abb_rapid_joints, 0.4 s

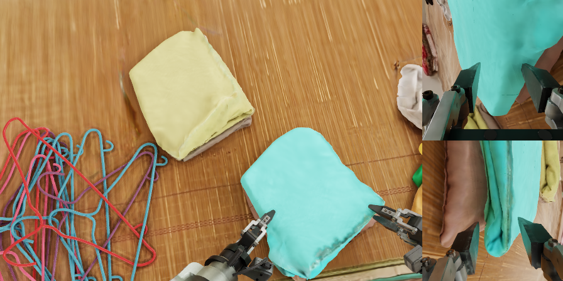R joints -90 23 2 79 -59 20 35, 294 -357 84, 60 59 -54, 39 38 84, 44. L joints 50 -61 49 -93 66 19 4, 317 -122 78, 57 -66 -50, -32 38 -87, 44. Camera 118 33 1158, 35 -5 -94, -14 -99 0
T_ROB_R: MoveAbsJ [-90.4,22.6,2.4,78.8,-59.0,20.0,35.5], vmax, fine, tool0;
T_ROB_R: g_MoveTo 43.9;
T_ROB_L: MoveAbsJ [49.8,-60.9,49.4,-92.6,65.8,19.0,4.5], vmax, fine, tool0;
T_ROB_L: g_MoveTo 44.1;

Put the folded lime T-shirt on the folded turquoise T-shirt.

T_ROB_R: MoveAbsJ [-98.9,14.9,4.4,83.2,-53.7,16.7,39.8], vmax, fine, tool0;
T_ROB_R: g_MoveTo 44.7;
T_ROB_L: MoveAbsJ [49.3,-53.9,48.1,-99.7,64.1,17.8,5.3], vmax, fine, tool0;
T_ROB_L: g_MoveTo 45.3;
